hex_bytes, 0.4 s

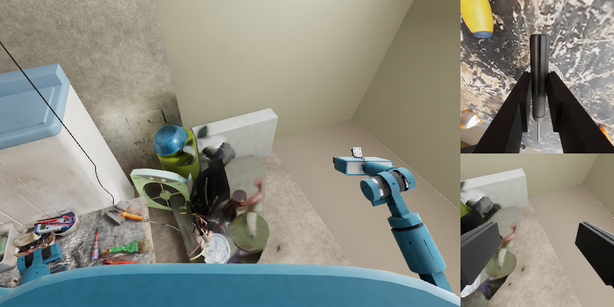R 435 647 532, 4 66 75, 100 -3 -3, 72. L -696 1030 154, -16 98 -13, 79 20 58, 15. Base. Camera 1084, -1 75 66, 100 1 0

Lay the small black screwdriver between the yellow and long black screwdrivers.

80080080080080080000091B7E680780D7B568CFFF800800800
